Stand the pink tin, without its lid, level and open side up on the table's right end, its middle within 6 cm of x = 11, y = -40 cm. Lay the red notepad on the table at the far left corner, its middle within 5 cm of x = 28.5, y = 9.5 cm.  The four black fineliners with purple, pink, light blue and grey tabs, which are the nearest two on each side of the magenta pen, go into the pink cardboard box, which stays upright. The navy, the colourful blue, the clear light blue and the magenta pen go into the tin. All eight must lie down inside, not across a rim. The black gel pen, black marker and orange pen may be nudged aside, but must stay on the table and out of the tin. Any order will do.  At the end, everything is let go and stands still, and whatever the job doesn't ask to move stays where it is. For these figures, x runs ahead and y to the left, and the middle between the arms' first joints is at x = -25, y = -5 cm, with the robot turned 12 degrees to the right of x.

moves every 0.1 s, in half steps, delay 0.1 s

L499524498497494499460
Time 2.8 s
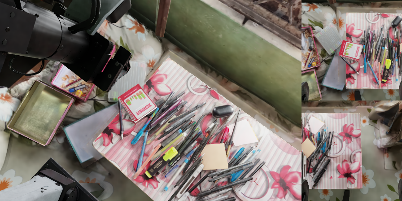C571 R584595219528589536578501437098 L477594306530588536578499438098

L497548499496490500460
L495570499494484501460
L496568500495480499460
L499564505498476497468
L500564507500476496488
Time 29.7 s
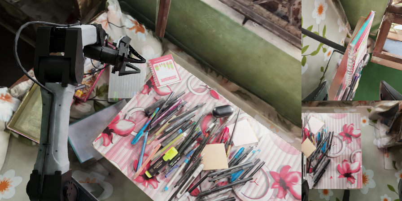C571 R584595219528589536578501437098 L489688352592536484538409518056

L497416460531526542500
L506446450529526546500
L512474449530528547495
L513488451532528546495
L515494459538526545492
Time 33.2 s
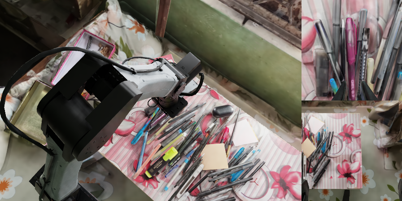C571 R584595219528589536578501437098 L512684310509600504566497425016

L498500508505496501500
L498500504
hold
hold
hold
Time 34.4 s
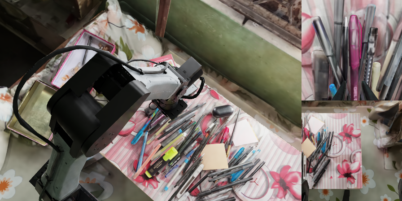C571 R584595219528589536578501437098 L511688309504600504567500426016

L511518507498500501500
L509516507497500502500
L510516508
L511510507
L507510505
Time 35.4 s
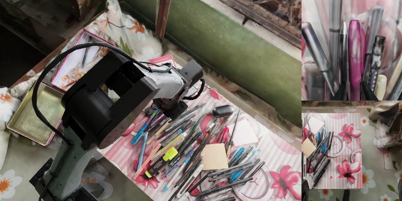C571 R584595219528589536578501437098 L512694310502600502567500426016

L507500505500500500495
L506500503500500500495
L502500499500500500495
L498500497498502501495
L498500497498502501495
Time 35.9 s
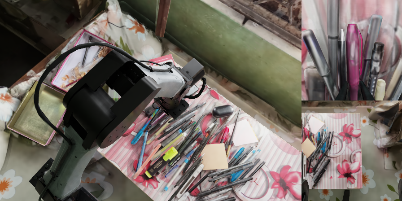C571 R584595219528589536578501437098 L513693311503600503567500426012

L498500497498502501495
L498500497498502501508
hold
hold
hold
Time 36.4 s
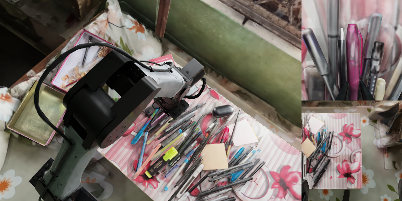C571 R584595219528589536578501437098 L513693311502600502567500426011

L500474500504500495500
L500448500508500490500
L496418500515500486500
L494390506519500482500
L479396515521498481500
L455420517518496487500
L428458512513494495500
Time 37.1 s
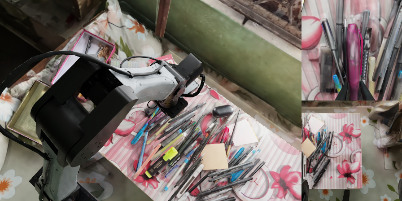C571 R584595219528589536578501437098 L510680309509599508567500426012

L411480515510492501500
L412484519512492500500
L418480522513494499500
L422478525517496497500
L422478525518496499500
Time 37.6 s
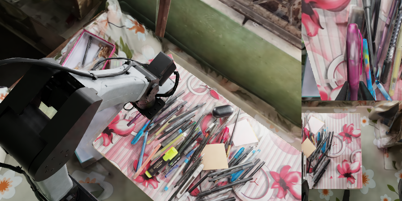C571 R584595219528589536578501437098 L493679308505599509571503430012

L419482524516496500500
L419482524516496500500
L417486525516496500500
L418488522517496502500
L418494522517496502500
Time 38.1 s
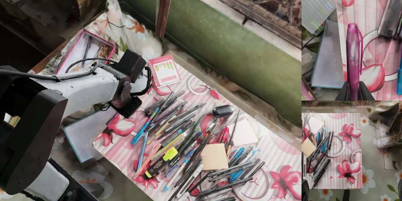C571 R584595219528589536578501437098 L476678310502599512574506433012

L418496522519498501500
L418500522519498501500
L418502522519498501500
L420504526521498500500
L421508528521500500500
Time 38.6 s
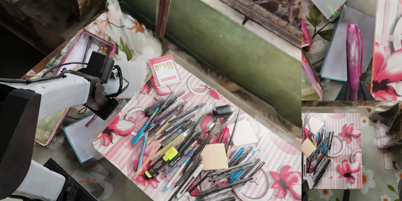C571 R584595219528589536578501437098 L458681310500599515578510438012

L423510527523500500500
L424514528523500500500
L427518526522500499500
L428522528522502499500
L429528525520502498500
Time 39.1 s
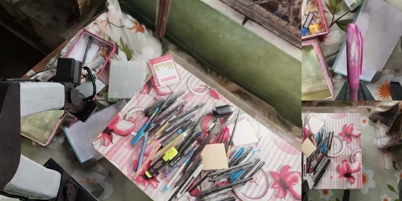C571 R584595219528589536578501437098 L441686311497598521581515443012

L430530523520502498500
L429530525522502499500
L429528525523502500500
L427526526523504500500
L427524529523502500500
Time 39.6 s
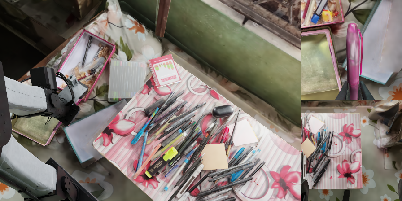C571 R584595219528589536578501437098 L426694311497597525583516447012

L426524527523502500500
L424522533524502502500
L420520538525502504500
L418518539525502504500
L419518536525502504500
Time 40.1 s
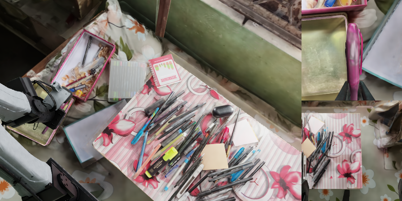C571 R584595219528589536578501437098 L412703311497596529585518451012

L420520533524502502500
L426528532522502501500
L433536532520504502500
L448548533514504501500
L461552532512504500500
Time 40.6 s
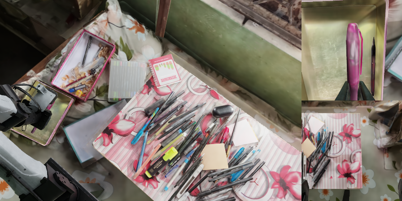C571 R584595219528589536578501437098 L398712314496594535587521454012

L475536529511504498500
L482528525511502498500
L487524521508502498500
L487528521508500498500
L490526518506500499500
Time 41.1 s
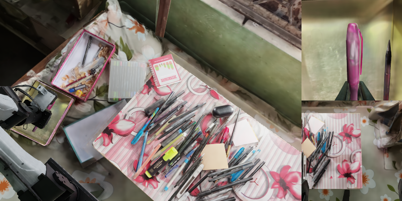C571 R584595219528589536578501437098 L394722318498594535586519453012

L494516513506500499500
L494510513506500499500
L494508513506500499500
L495510515506500499500
L497512511505500497500
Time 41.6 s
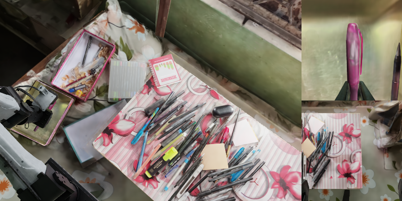C571 R584595219528589536578501437098 L393726319498594534586519453012

L501514509
L500510507
L501504506505500497500
L501498506506500499500
L500494507506500499500
